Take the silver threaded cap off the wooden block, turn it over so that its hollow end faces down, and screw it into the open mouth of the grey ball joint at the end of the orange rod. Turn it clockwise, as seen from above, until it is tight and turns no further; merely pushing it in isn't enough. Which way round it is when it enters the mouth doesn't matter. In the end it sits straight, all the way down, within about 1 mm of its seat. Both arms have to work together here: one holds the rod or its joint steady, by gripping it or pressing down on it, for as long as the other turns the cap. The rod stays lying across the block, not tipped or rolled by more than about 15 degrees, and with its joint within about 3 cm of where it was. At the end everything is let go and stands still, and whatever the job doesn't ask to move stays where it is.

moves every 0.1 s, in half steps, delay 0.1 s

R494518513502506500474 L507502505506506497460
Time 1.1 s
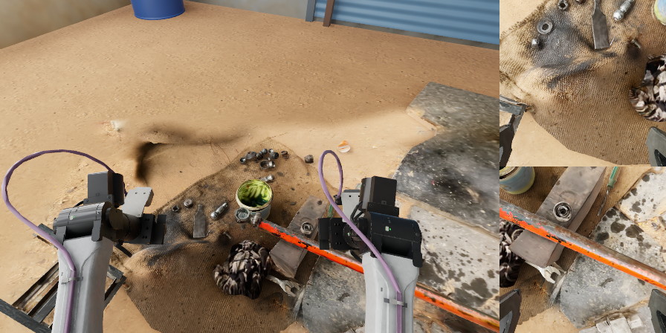C546 R552645329502588548600499497090 L428648334501589545600500496090

R489536525502512500474 L515502510511512493460
R483556540504520500486 L524504517520518488479
R480558550508526499500 L531496522526524485500
R485550553512530498500 L531490524530524486500
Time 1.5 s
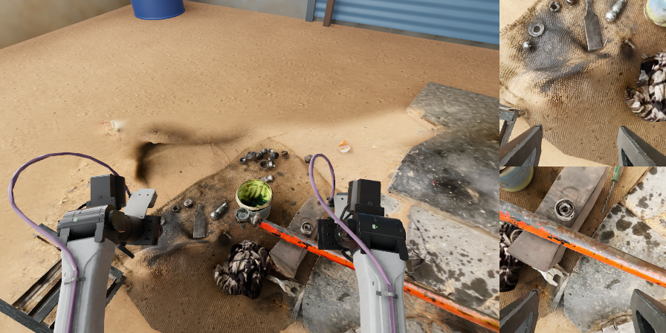C546 R549655333503589545600500493064 L431651336508588547599496490050

R489548557514534498500 L531486528532526486500
R492550562514536498500 L532486530534526484500
R492552562512536498500 L532486530532526484500
R490558563512534498500 L532486530534526484500
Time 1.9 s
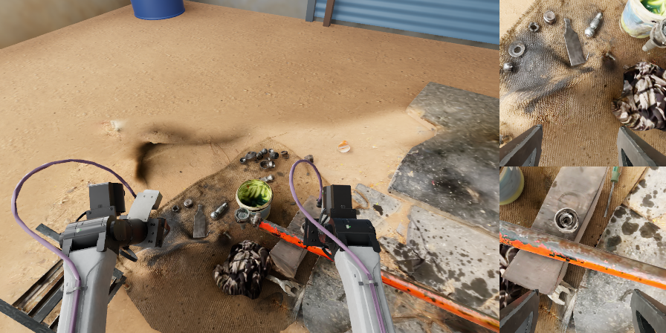C546 R545665339510588546598499481064 L435652338520581555597490479050

R490556561512534498500 L534482531534528484500
R491550557512532498500 L533482528534526486500
R496532544512526498500 L525478523528520489500
R499526538510522497500 L522478519525518491500
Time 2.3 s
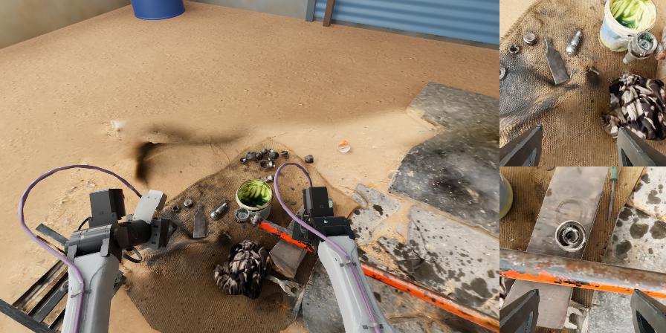C546 R542675347516587547595499469064 L439653342532573561594486468050

R500522532510520497500 L518478516523516491500
R498526530506516497500 L516482514523516493500
R497528524504514497500 L515482512521514493500
R498522520504512499500 L513482510519512494500
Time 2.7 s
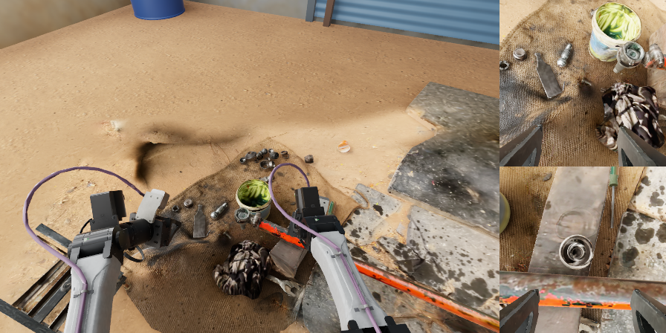C546 R541678351520586548593500463064 L441653344538567563591484462050

R498518516504512497500 L511480507517510496500
R498516514502510496500 L509482505517510496500
R499518512502510496500 L509484505515510496500
R501520510500508496500 L509486505515510496500
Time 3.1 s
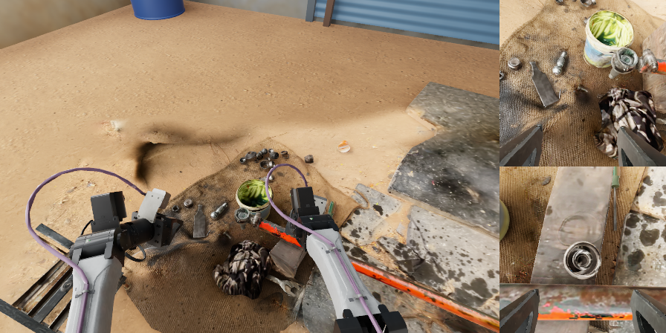C546 R540681353521585549591500460064 L442653345542564565589484458050

R501516508500508496500 L509484505515508496500
R501512506500506496500 L506486503512506498500
R502508502 L504484500510504497500
R502506500 L502484500508504499500
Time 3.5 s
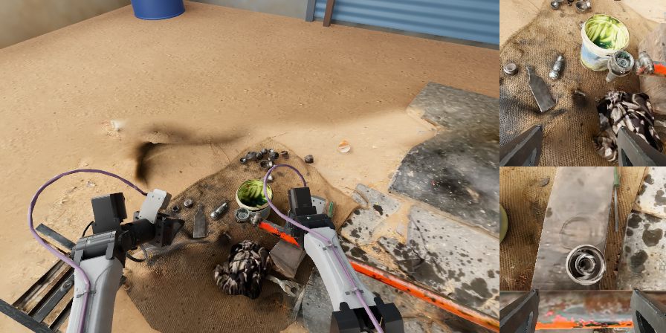C546 R540682354522584549591501458064 L443653346544562565588484456050

R504506499 L502484500508504499500
R502506498 L502488500506504499500
R502506498 L502490500
R502504500 L502494500
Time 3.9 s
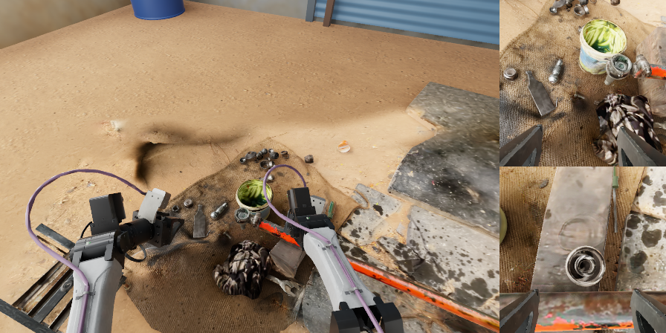C546 R540682354523584549590500457064 L443651346545559567588484454050

hold
hold
hold
hold
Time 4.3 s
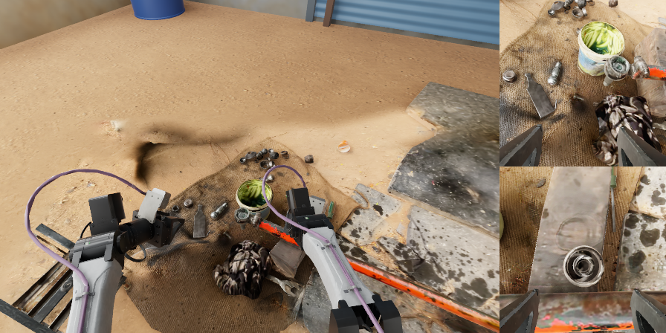C546 R540683354524584548590499456064 L444651346546559567587484454050

R507518511498500502500
R513532522
R517542526496502503500
R514532520
R512522520
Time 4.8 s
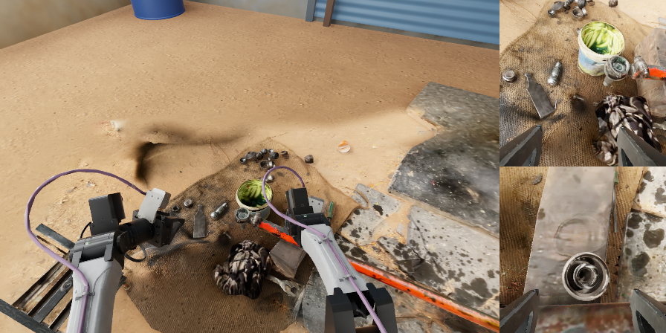C546 R542689357525585545589497455064 L444651346546559567587484454050

R510516519
R508518519
R508520517
R506516513
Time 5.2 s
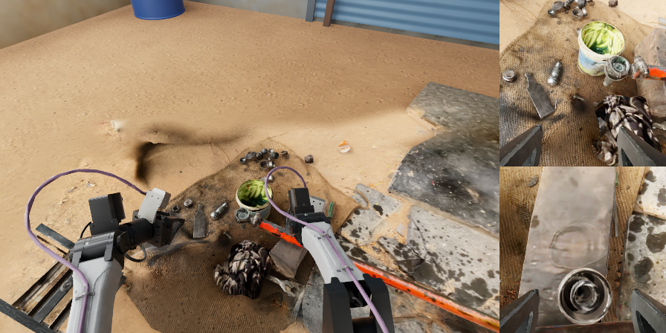C546 R543691359525585546589498455064 L444651346546559567587484454050

R505514509
R503516506
R503520504
R504516502
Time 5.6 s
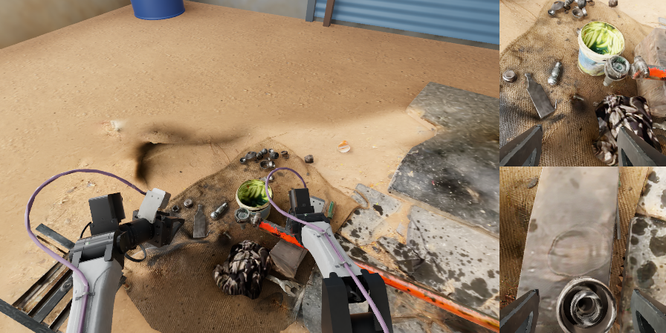C546 R543693360525585546589498455064 L444651346546559567587484454050

R504512502
R504506502
R502504502
R502506500
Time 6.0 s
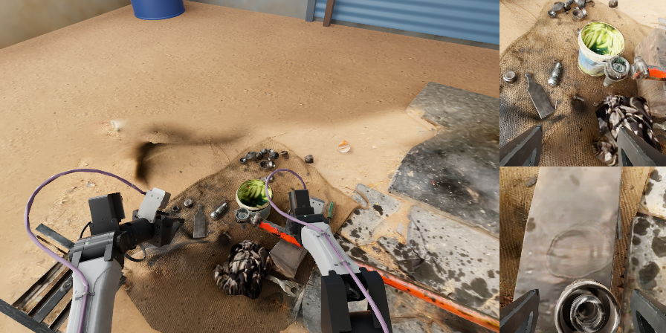C546 R543694361525585547589499455064 L444651346546559567587485454050

R502504500500496502460
R502504498500496502460
R500504498500498502460
R500502498500498502462
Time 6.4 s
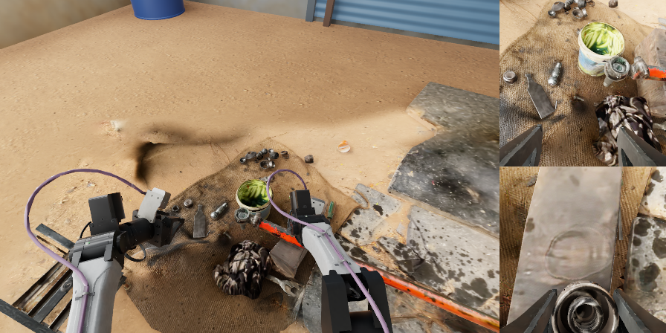C546 R544694361524585547590499456039 L444651346546559567587485454050

R500502498500500502462
R500502498500500502462
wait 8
R499484496499498506490 L502502502502502498500
R495466493499494512490 L505502505504504497500
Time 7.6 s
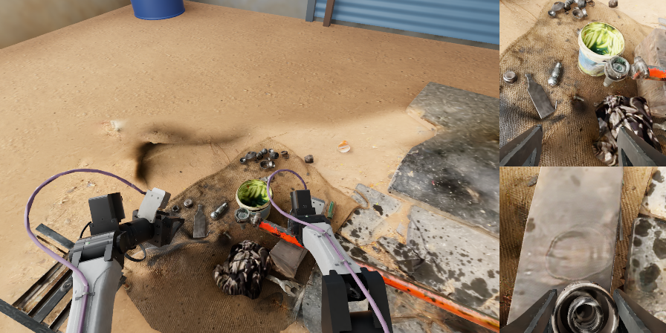C546 R544694361523585547590499456038 L444651346546559567587485454050

R485440490499490524490 L511504507509508495500
R471412486498484534490 L517504512513512492500
R473414491503486527490 L515508508511512491500
R456412498508484531490 L519510508513514492500
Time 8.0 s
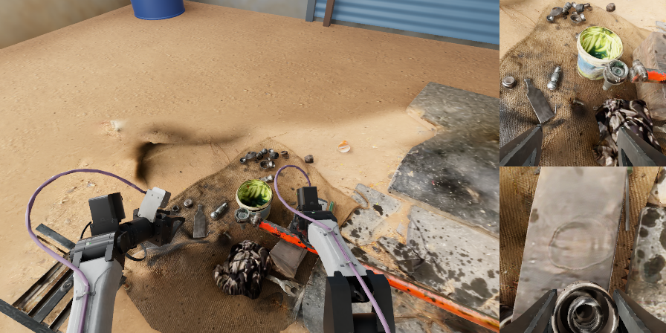C546 R542690360511589544591509460038 L445651347548556568586485451050

R442422499507482537490 L521508511515516490500
R427430501504478545490 L523508513517518490500
R421428506508478547490 L525506513520520488500
R416430510508478549490 L524506515520520488500
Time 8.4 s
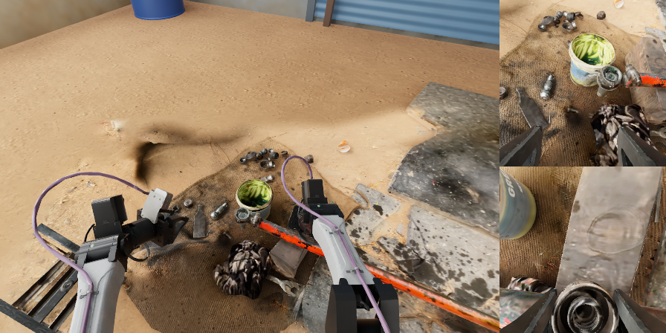C546 R534684360491590544591525467038 L447651348554549568582484446050

R412434507506478551490 L524508515520520488500
R410436509505478553490 L524510515520520488500
R408440511505478555490 L524510515520520488500
R408446509503478555490 L526508515520520486500
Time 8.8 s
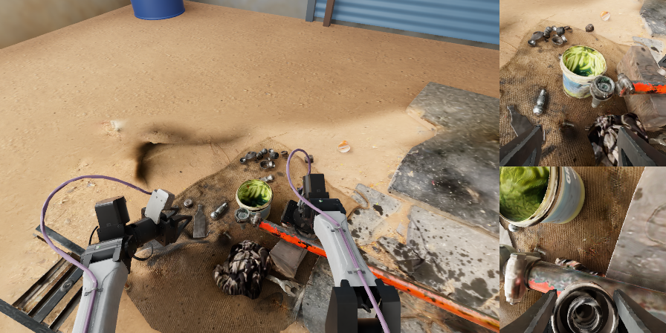C546 R523679360467584542586546476038 L449652350561541568578486439050

R406444510503476555490 L527508513520522486500
R404436512505476557490 L527506511518522486500
R403432514507476557490 L529506512518522486500
R402428514509476558490 L529506510518522486500
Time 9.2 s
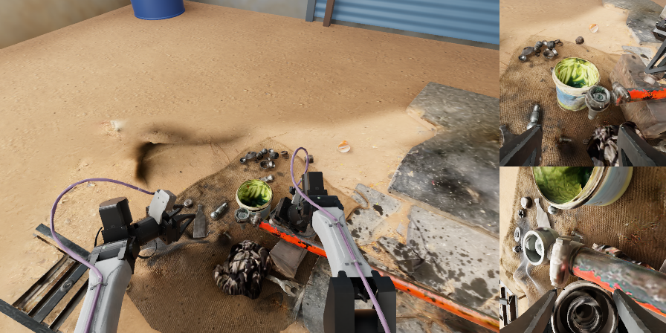C546 R513677361444575536574564480038 L452653353568532566572488432050

R400426514509474558490 L529508510518520486500
R398422513509472560490 L529508508518520486500
R400420514511472560490 L531506508518522486500
R400418512511472560490 L529506508518522486500
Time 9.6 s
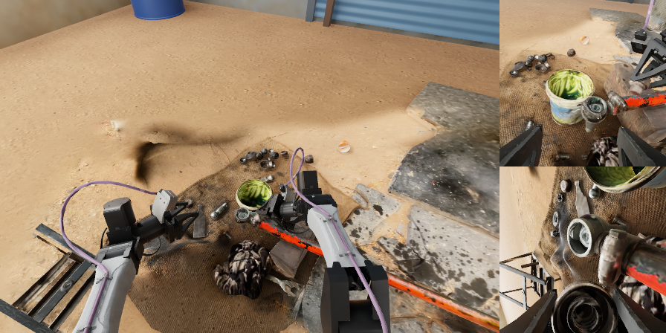C546 R501674362425559530558580485038 L454654355574523563567490426050

R400418510511472560490 L530506506518522488500
R403420506509472560490 L530508504518522488500
R405424502507472559490 L530506504518522488500
R430438497506476545490 L522506499513516490500
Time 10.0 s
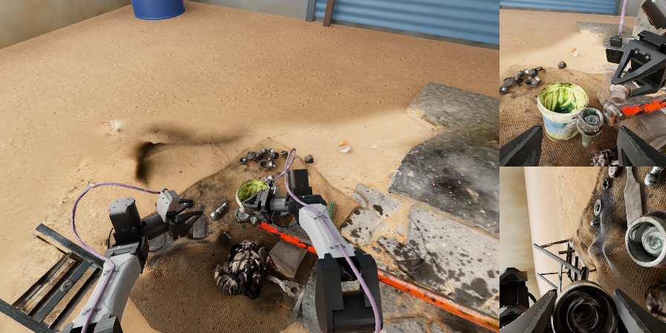C546 R488668365411538524537592491038 L457654358580514558560492420050

R436442494507476543490 L520506499513516492500
R442442495507478541490 L521504497513514492500
R440444495507478539490 L520508499511514493500
R453450492508480529490 L517512494505512495500
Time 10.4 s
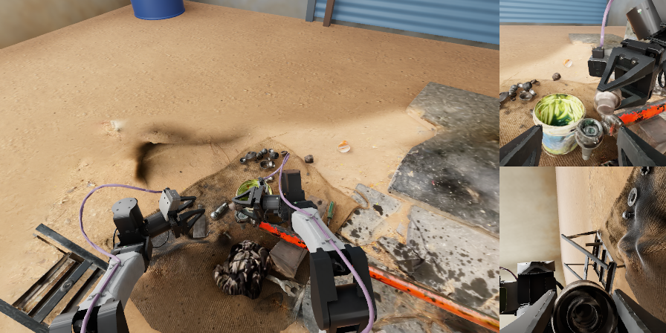C546 R481665366404522518521597491038 L459654359583508555556496417050

R459448493509482525490 L515510494505512495500
R465448492511484524490 L515512494505510495500
R465454492509484521490 L515516494503510494500
R463462487508484519490 L515518494500508496500
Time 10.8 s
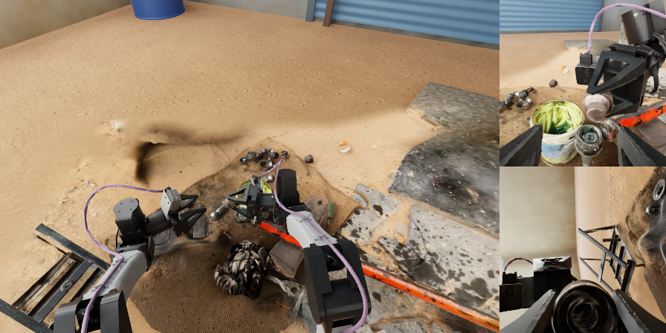C546 R476662366402512514512599493038 L460653360585504553553498415050

R465464488508486519490 L515516494500508496500
R467464488508486517490 L513516494500508496500
R469464490510486517490 L513518494500508496500
R475464489510488513490 L511520493499506496500
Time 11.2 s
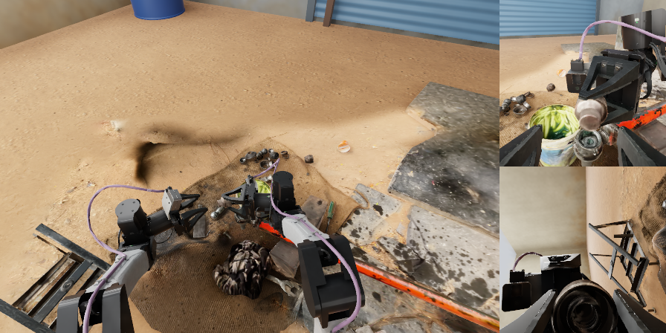C546 R473661367401505510505600492038 L461653360586502551551500414050

R481466488511492509490 L511520491498506498500
R485468488509494505490 L509520491496506498500
R487472488509494505490 L509520491496504498500
R487476488508494503490 L507518493494504497500
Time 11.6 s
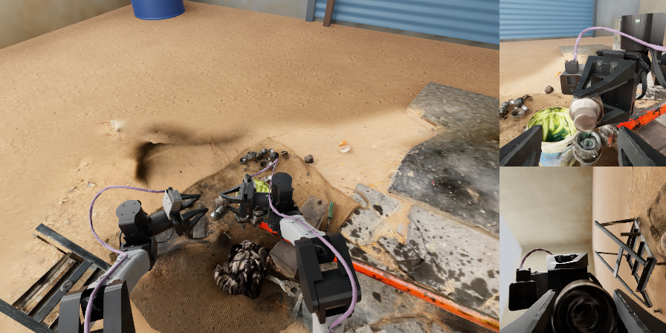C546 R472660367400503509502600493038 L461654360587501549549500413050

R487476488510494503490 L504512497
R489482491508496503490
R493484495506496501490
R498486498
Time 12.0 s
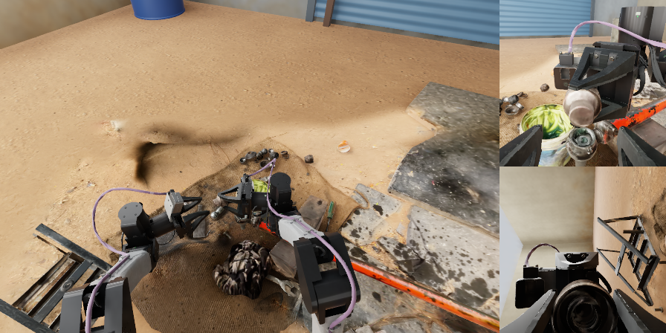C546 R470658365400501507501600495038 L462655359587501548548498413050

R502490500
R502490502
R502490502
R501490504
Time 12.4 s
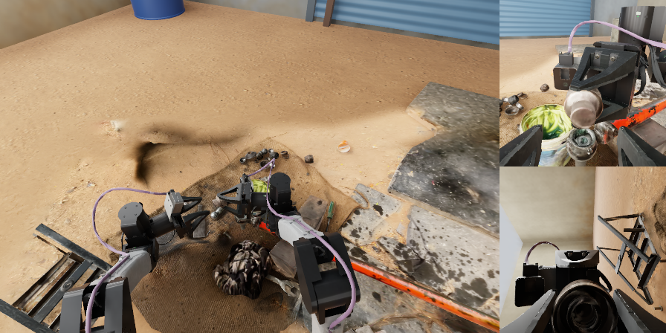C546 R470658365400501506501600495038 L462655359588501548548498413050

R502490502
R502492502
R502494500
R502494500
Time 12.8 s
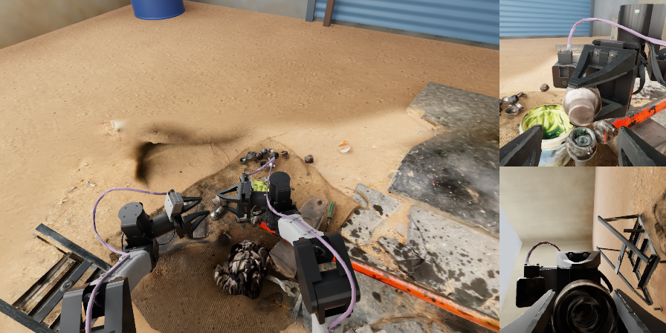C546 R470658365400502506501600496038 L462655359588501548548498412050

R502494500
R502494500
R500494500
R500494500
R500494500
R500496500
hold
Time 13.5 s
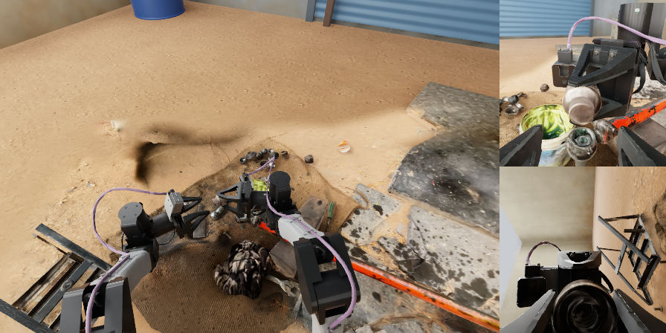C546 R470657365400501506501600496038 L462655359588501548548498412050

hold
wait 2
L511504505
L521506511
L527506513
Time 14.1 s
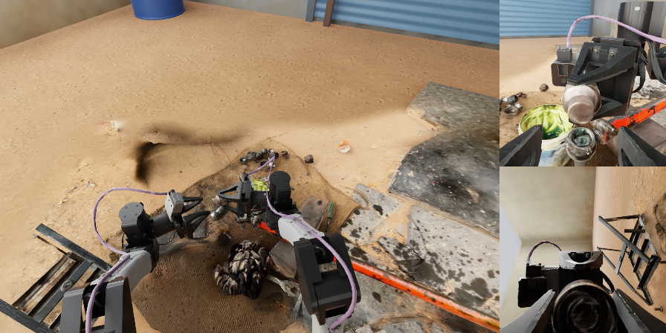C546 R470657365400501506501600496038 L464656359588501547547497412050

L520502517
L512496518504494500491
L508492519506494501491
L510488519506494501495
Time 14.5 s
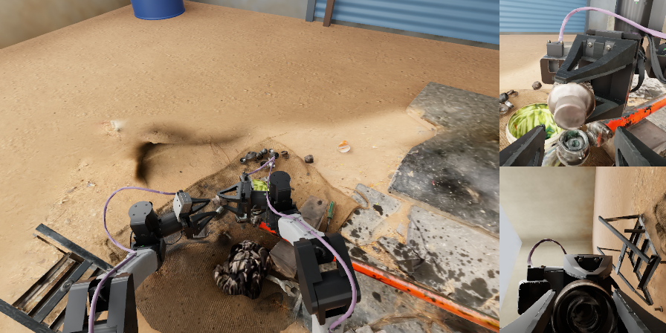C546 R470657365400501506501600496038 L468658360589502546546495411042

L510484519508494501500
L508480519508494501500
L506480519510494501500
L500478518510494501500
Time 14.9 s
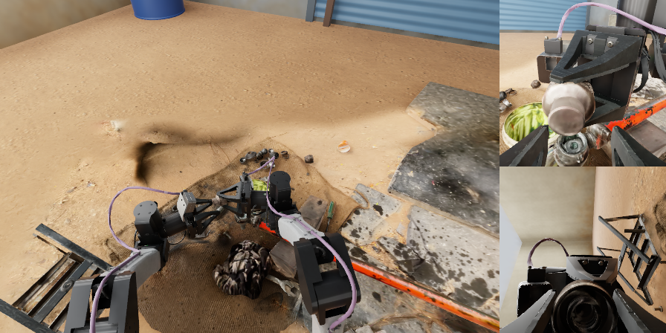C546 R470657365400501506501600496038 L470659361589503546546494412042

L498478516510494501500
L496476516510496501500
L496476514510496501500
L496474514510496501500
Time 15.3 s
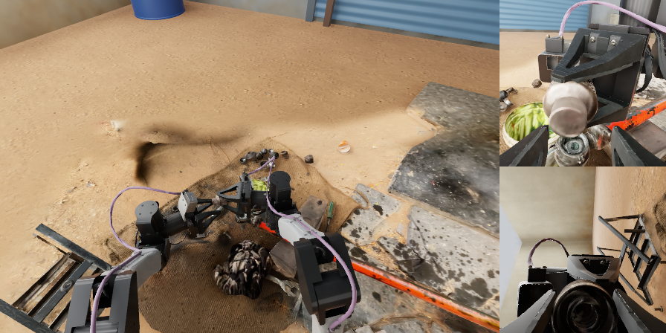C546 R470657365400501506501600496038 L470660361588503547547494412042

L496476514510496501500
L497478510508498501500
L497486506506498501500
L498494502
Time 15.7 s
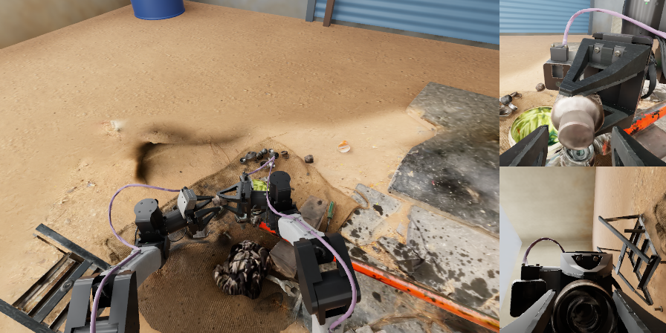C546 R470657365400501506501600496038 L470657363588502548548497412042

L500496500
hold
hold
hold
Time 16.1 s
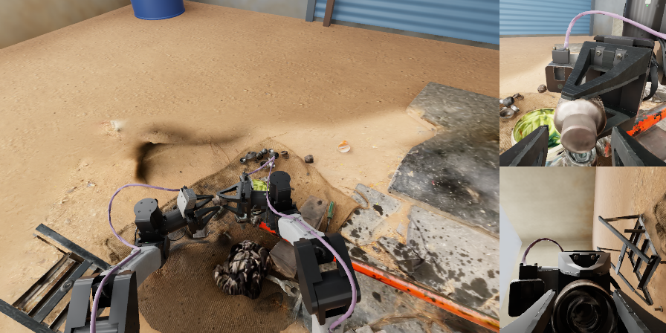C546 R470657365400501506501600497038 L470657363587502548549498413042

L500496500500500500490
L500494500500500500490
L500494500500500500463
L500494500500500500468
L500494500500500500479
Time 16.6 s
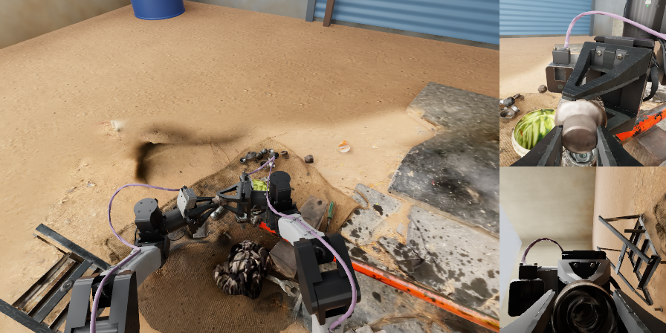C546 R470657365400501506501600497038 L470657363587502549549498413022

L500494500500500500479
L500494500500500500479
R500502500500500500524 L500496500
R500502500500500500524 L500496500
R500502500500500500522 L500496498
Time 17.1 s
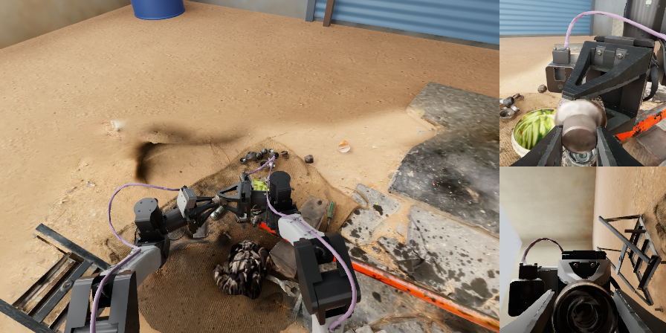C546 R470657365400501506501600497061 L469657363587502549549497413022

L500494498
R500504500 L500492498
R500504500 L500492498
R527506497503504494500 L493498493501500508490
R551506496507506489500 L487502490496500514490
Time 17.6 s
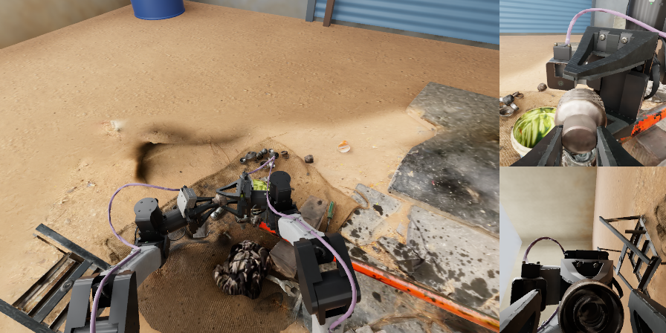C546 R470657365400501506501600498061 L469657363587503549549496413022

R570512491515512480500 L493512493489498527490
R582524488522516470500 L502524498482498534490
R575542483523518465500 L510542503475496541490
R563556482523520459500 L516562500468496544490
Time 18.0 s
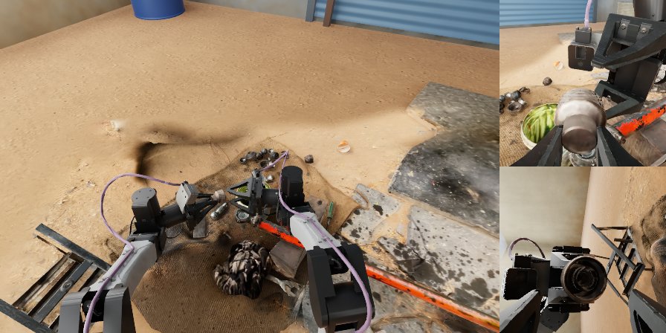C546 R482654365402510515512599511061 L469653365585515551551503414022

R557562483524520457500 L523574497464496546490
R555564483524522457500 L519576494462496546490
R557564483524522457460 L516574498464494546490
R557566483524522457460 L516576502462494546490
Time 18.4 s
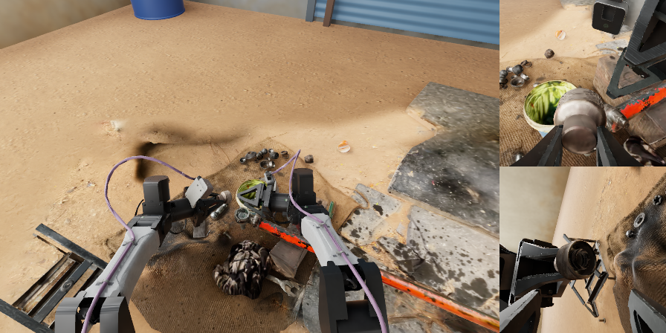C546 R490659363407524529532592524043 L474656365578539550552505415022

R558564485524522457463 L516580504462494548490
R558562487524522457484 L514578504462494548490
R558558487526524457493 L512574501464494546490
R558556489526524457500 L510570501464494546490
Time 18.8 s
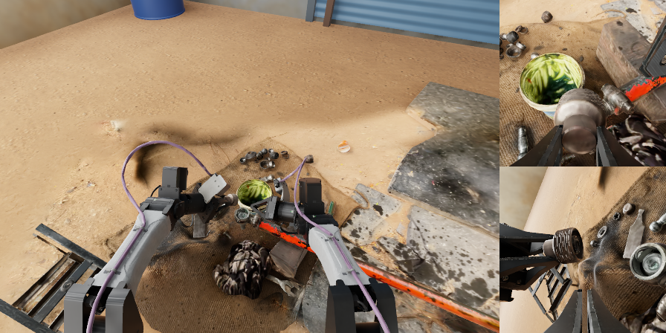C546 R498664361417536543552579532003 L478662367565561545553505415022

R560554491528524457500 L510568501464494546490
R561550498530524455500 L510566501464494548490
R563548498532524456500 L508566499464494548490
R563546500532524456500 L507568495462492548490
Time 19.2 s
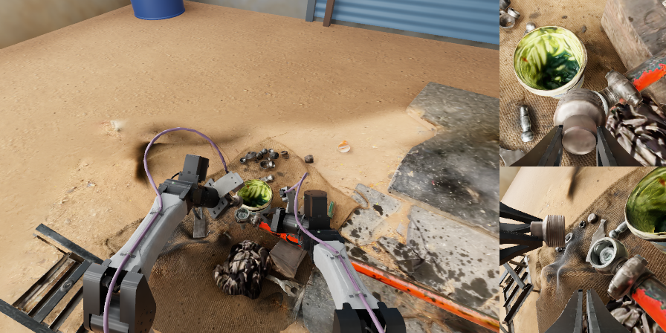C546 R506670359431545557570562535003 L482666370549578539553508416022

R564546500534524458500 L505568493462492548490
R564546500534524458500 L503568492462490548490
R564546500534524458500 L501566490462490550490
R564542502536526456500 L498566488460488549490
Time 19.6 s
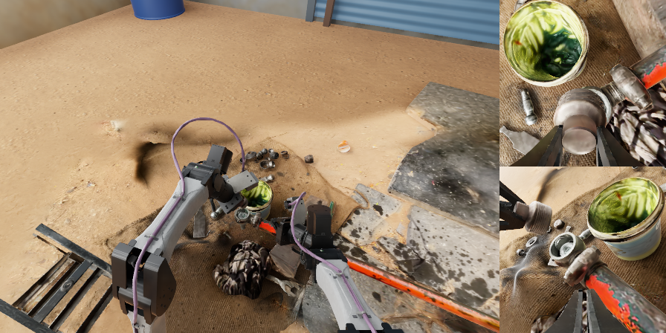C546 R515677357447547571584541535003 L487669373530590531553511416022

R564538502538526456500 L496564485459488551490
R564536502538526456500 L492566481457488551490
R564534502538524456500 L483560472463490540490
R566528504540526457500 L472554462468492528490
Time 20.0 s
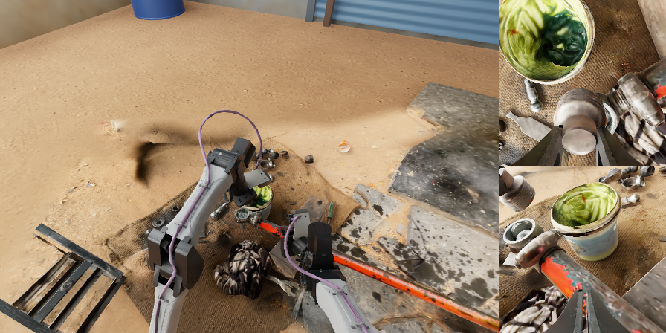C546 R523684355464544582593518531003 L492673377512596524553514416022

R550526506530520468500 L465546455471492521490
R533528508521512480500 L472534468478494513490
R519528510511508489500 L481532477483494510490
R513530506507504495500 L484530482485496508490
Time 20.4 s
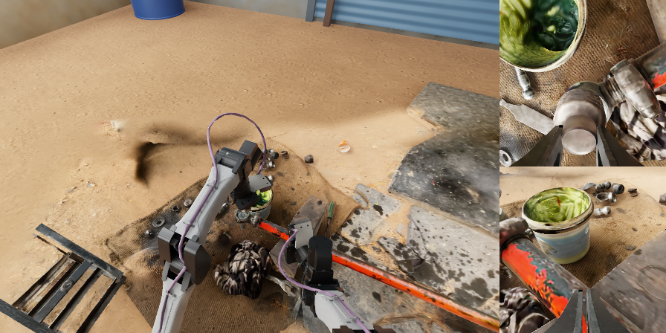C546 R528687356475537589596503526003 L489675373506598517553512416022

R510532497499504496500 L488528486487496506490
R507534493494502497500 L491526491489498505490
R508544487486502498500 L493524495491498505490
R506550485484502498500 L494520497494498503490
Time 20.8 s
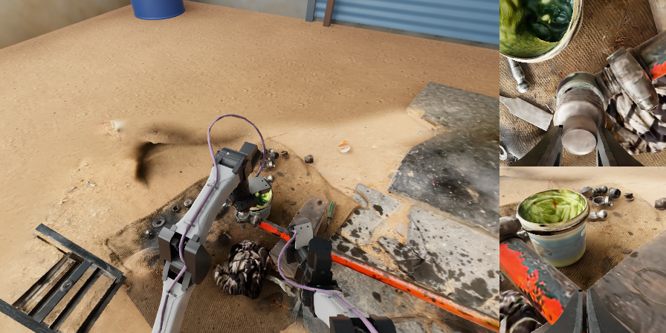C546 R528688356475535590597501526003 L488677371503599513554509416022

R506556483482502500500 L498510500
R506562481478502499500
R507568477476502499500 L502496502
R507572475474502499500 L502494502
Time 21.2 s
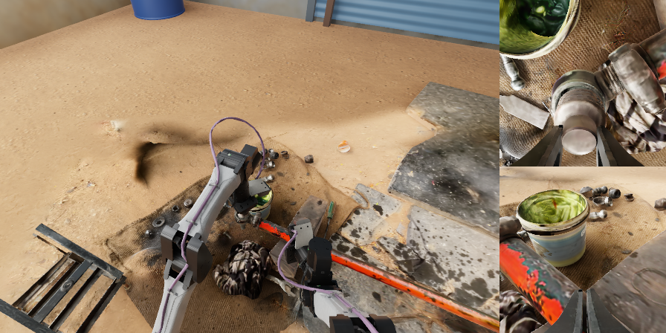C546 R528688356475535590597501526003 L488679371502599511554508416022

R505578472472502500500 L502494502
R505578472472502500500 L502494502
R507576473472504498500 L502496502
R507578473472504498500 L502494502
R507578473472502500500 L502494502
R507576473472502500500 L502496502
R505578472472502500500
R505576472472504498500
R505576472470504498500
